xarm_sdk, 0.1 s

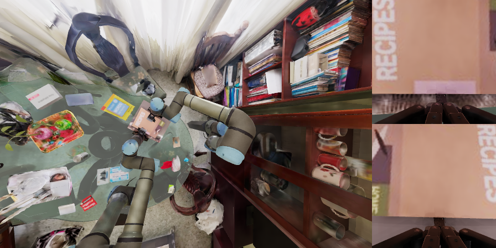R 429 -47 56, -6 16 -99, 94 34 0, 0. L 365 126 52, 6 -16 -99, -94 -35 0, 0. Camera 367 -52 996, -17 -16 -97, -59 -77 23
right.set_servo_cartesian([429.4, -46.8, 56.2, 180.0, -9.7, 109.6])
right.set_gripper_position(0)
left.set_servo_cartesian([365.1, 126.5, 51.9, -180.0, -9.7, -69.7])
left.set_gripper_position(0)

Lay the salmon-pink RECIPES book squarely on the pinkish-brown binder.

right.set_servo_cartesian([429.0, -50.3, 56.4, 179.9, -9.9, 110.4])
right.set_gripper_position(3)
left.set_servo_cartesian([365.1, 118.0, 54.1, -179.7, -10.1, -69.4])
left.set_gripper_position(3)
